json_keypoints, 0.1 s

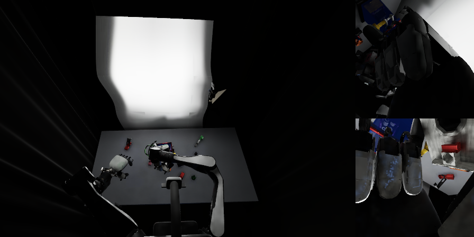R 382 55 158, -40 15 -91, -89 20 42, 73, tips 27 125 76, 31 26 84, 25 75 10, 40 75 -2, 55 74 -17. L 356 282 137, -7 -72 -69, 92 -30 23, 46, tips 33 -110 72, 34 -38 74, 16 -73 11, 30 -72 -4, 44 -72 -18. Camera -43 -9 1192, 62 -3 -79, -2 -100 3
{"right": {"points": [429.2, 37.0, 267.0, 422.7, 45.9, 138.8, 340.7, 64.4, 177.8], "thumb": [27.4, 124.6, 75.9], "index": [31.0, 26.2, 84.0], "middle": [24.9, 74.9, 9.9], "ring": [40.0, 74.7, -1.8], "little": [55.1, 74.2, -17.3]}, "left": {"points": [363.5, 368.8, 219.8, 386.1, 271.8, 145.1, 325.0, 291.9, 129.7], "thumb": [33.2, -110.0, 71.8], "index": [34.3, -37.8, 74.1], "middle": [16.2, -72.8, 11.0], "ring": [30.4, -72.4, -3.6], "little": [43.8, -71.8, -17.8]}}

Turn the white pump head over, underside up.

{"right": {"points": [421.1, 45.3, 265.2, 404.2, 48.7, 144.0, 358.1, 53.3, 160.5], "index": [31.0, 26.1, 84.0]}, "left": {"points": [363.5, 368.8, 219.8, 388.6, 271.0, 145.7, 322.5, 292.8, 129.1], "thumb": [33.3, -109.1, 71.6], "index": [34.4, -38.4, 74.0]}}
